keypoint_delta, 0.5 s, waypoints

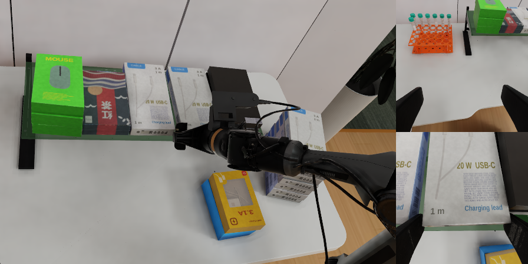R 220 700 554, -12 74 66, 98 0 19, 99. L -145 592 180, -9 53 84, 99 -6 15, 100. Camera 859, 23 76 60, 96 -29 0

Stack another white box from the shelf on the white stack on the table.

R500500500529501505472501495 L500500500500500500500500500
